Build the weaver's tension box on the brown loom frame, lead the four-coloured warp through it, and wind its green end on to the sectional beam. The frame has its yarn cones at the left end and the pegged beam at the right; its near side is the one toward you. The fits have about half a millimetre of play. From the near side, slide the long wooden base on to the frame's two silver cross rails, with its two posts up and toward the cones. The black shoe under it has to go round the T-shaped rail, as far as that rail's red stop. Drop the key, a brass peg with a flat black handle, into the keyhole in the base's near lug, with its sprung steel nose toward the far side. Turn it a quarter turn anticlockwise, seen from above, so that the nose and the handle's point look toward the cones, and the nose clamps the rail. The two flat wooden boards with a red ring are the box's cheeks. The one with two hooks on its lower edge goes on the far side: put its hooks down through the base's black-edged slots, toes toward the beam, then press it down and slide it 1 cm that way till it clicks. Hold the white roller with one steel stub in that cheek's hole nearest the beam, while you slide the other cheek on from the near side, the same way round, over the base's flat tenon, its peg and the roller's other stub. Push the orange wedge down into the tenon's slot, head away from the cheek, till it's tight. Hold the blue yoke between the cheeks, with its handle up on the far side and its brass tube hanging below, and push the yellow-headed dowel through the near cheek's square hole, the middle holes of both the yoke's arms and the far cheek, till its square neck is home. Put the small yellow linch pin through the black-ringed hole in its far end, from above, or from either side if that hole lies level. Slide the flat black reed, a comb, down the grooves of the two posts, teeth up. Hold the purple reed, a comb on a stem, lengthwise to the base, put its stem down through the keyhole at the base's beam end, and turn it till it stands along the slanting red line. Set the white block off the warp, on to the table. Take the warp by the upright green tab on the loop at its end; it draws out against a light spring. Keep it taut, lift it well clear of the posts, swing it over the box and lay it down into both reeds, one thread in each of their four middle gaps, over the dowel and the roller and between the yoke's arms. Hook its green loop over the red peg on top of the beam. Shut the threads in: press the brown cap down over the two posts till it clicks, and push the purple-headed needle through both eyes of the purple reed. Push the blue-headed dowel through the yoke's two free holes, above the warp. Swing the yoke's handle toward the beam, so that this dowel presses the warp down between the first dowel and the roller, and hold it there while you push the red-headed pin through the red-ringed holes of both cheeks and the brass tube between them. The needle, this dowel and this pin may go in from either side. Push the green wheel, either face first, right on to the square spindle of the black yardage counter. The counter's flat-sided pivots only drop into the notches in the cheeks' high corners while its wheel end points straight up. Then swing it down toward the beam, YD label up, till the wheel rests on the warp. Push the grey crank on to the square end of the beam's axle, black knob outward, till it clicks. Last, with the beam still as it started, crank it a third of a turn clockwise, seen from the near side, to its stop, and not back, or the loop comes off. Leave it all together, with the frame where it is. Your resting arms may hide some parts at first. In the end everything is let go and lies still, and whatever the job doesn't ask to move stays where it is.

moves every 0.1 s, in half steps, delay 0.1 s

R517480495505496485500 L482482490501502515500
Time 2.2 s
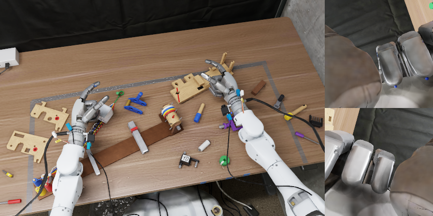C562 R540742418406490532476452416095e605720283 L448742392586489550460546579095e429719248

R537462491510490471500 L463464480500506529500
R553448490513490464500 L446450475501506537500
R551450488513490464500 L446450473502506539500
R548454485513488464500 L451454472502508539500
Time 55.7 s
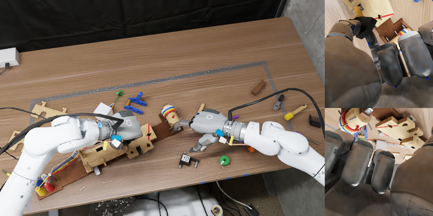C562 R522747351461592496553519417077e636697274 L475740345482598511574506567008e408693260

L537516530489512482495
L546526534487518475495
L548542534484520470495
L541550531481520472495
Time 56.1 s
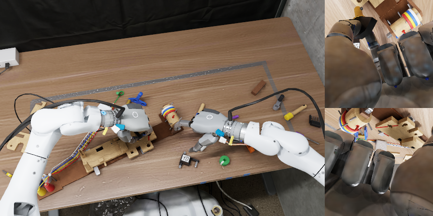C562 R522747351461592496553519417077e636697274 L484745351500600504582498557008e416694274

L526554522481518474495
L517548516484514476495e530434584
L506540511488514481495e525422579
L501528504492510490495e521438557
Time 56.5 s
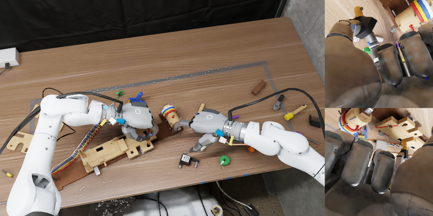C562 R522747351461592496553519417077e636697274 L488754354516599494586489549008e424689288

L496528501493508494495e518458540
L491528502
L500524502
L504518501
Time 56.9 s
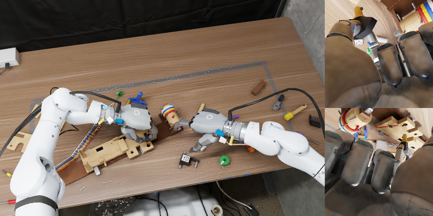C562 R522747351461592496553519417077e636697274 L488759354517598490588489547008e427683295

L502514500e502486509
L504514501e504482511
L493520496
L495520497498502500495
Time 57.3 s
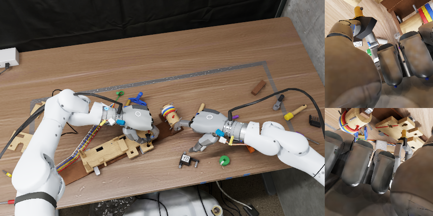C562 R522747351461592496553519417077e636697274 L488762354518598490588489546008e428681296

L498510500
L502502502
L502498502
L504500503
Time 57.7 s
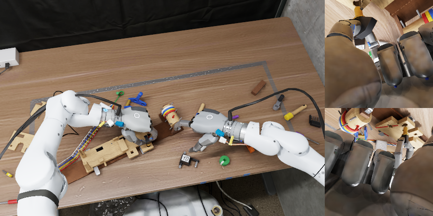C562 R522747351461592496553519417077e636697274 L487763354519598490588488546008e430681297

hold
hold
hold
hold
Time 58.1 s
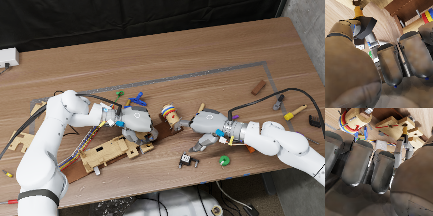C562 R522747351461592496553519417077e636697274 L488763354519598490588488546008e430681297

L500506500500500502495
L498512500497498505495
L498510500
hold
hold
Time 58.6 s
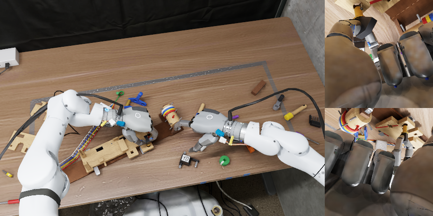C562 R522747351461592496553519417077e636697274 L487765355516598489588491547008e431681298

hold
hold
L502502498
L502504498
L500504498
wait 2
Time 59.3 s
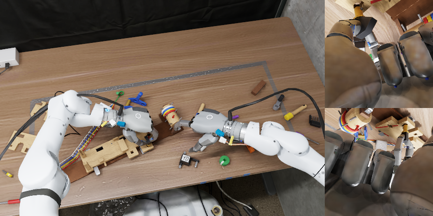C562 R522747351461592496553519417077e636697274 L488765354517598489588491547008e431682298

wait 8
L498504500
L498506500
L500508500
L502506500
L502506498
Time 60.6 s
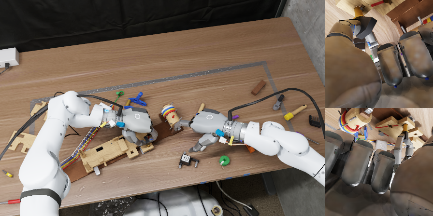C562 R522747351461592496553519417077e636697274 L487766354517598489588490547008e432682298

L502508500
L502510500e508488510
L500508498e506486509
L497512495
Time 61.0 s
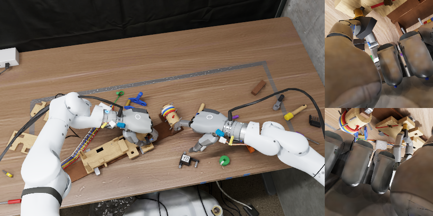C562 R522747351461592496553519417077e636697274 L488768354517598489587490548008e433681299

L498514498
L500516500
L500512500
L500510500
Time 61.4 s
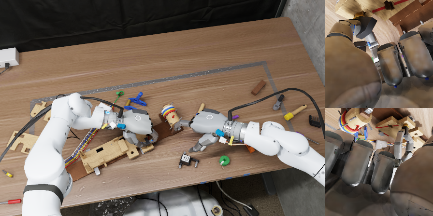C562 R522747351461592496553519417077e636697274 L488770354517598489588490547008e434681300

L500508500
L500508500
L500506500
L500504500
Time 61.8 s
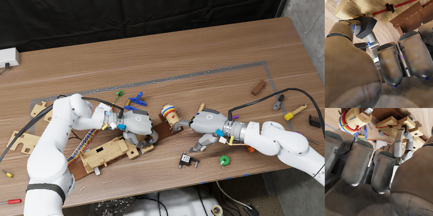C562 R522747351461592496553519417077e636697274 L488771354517598489588490547008e435682300

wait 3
L498504498
L496506497
L496508497
L496508497
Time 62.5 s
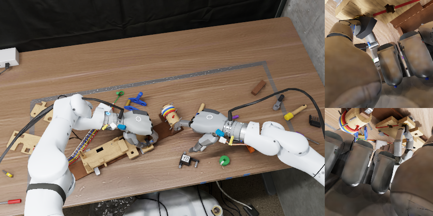C562 R522747351461592496553519417077e636697274 L488771354517598489588490547008e435682300

L496508497
L496508497
L496508497
L496508497
L496506497
L500500500500500500495
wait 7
L500502500500484500495
L500502502500470500495
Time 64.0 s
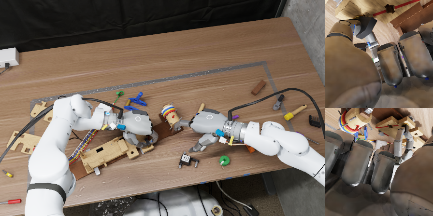C562 R522747351461592496553519417077e636697274 L488771355517598489586490550008e431683296

L500502500500462498495
L498502498502462498495
L498502498502462500495
L498504498502462500495
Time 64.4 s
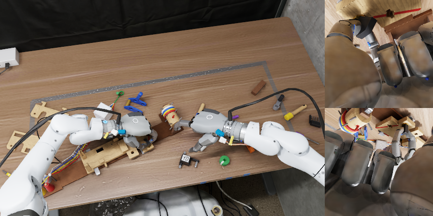C562 R522747351461592496553519417077e636697274 L488771355521598494569490571008e416688280

L498504498502462500495
L498504498500462500495
L498504500500462502495
L498504500500462502495
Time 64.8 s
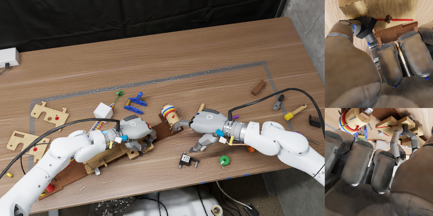C562 R522747351461592496553519417077e636697274 L488771355521598500548490587008e408690265

L498504498500462500495
L496504497500460500495
L496504497500460500495
L498504498498462500495
